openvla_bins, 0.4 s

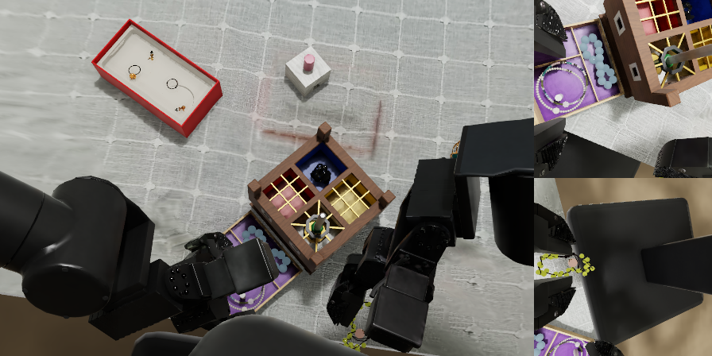R 121 189 746, -18 68 71, -93 -36 10, 28. L -33 150 815, 40 10 91, 34 91 -25, 73. Camera 867, 0 -26 -97

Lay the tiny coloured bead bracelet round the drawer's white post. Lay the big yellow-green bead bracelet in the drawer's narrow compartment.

55 113 128 128 139 171 63 90 136 80 138 139 88 226
